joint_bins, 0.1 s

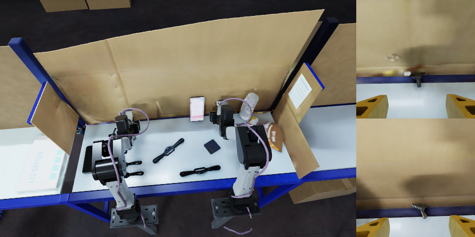R joints 0 106 49 27 -1 0, 482 -232 68, 86 0 -52, 0 -100 0, 50. L joints 4 104 46 26 4 2, 466 255 63, 84 0 -54, 0 -100 0, 49. Camera -158 28 970, 57 -3 -82, -8 -100 -2

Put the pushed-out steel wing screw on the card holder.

128 133 131 130 128 128 135 128 128 128 128 128 128 133
